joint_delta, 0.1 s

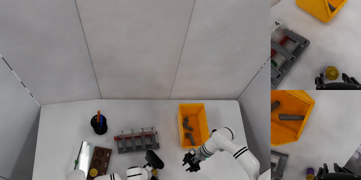R joints 43 79 -120 -72 -92 -84 270, 305 -196 126, -16 30 -94, -89 -45 0, 24. L joints -53 -113 141 87 142 70 148, 293 -32 61, 21 -26 -94, -78 -63 0, 51. Camera 56 58 1359, 48 -2 -88, -3 -100 0

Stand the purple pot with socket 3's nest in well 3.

R500500500500500500500501 L502477515426501441536501
